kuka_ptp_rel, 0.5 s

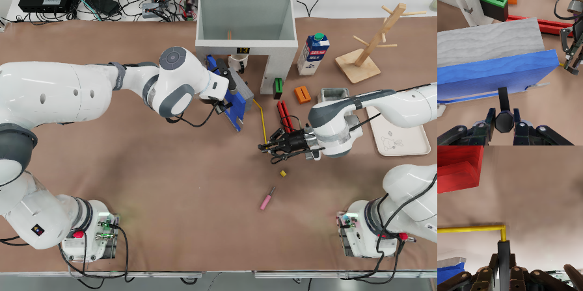R joints -50 79 74 -159 46 205 40, 273 -159 51, -2 80 -59, -100 -3 0, 16. L joints -42 8 -11 -127 -9 158 22, 385 20 210, 16 -35 -92, -92 -40 -1, 23. Camera -89 21 1043, 35 1 -94, 0 -100 -1

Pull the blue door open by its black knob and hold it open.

R: PTP_REL {A1 0.00, A2 -0.12, A3 -0.13, A4 -0.10, A5 -0.53, A6 -0.07, A7 0.48}
R: GRIP(0.2)
L: PTP_REL {A1 0.16, A2 -0.10, A3 -0.17, A4 0.01, A5 0.12, A6 -0.11, A7 -0.16}
L: GRIP(0.0)
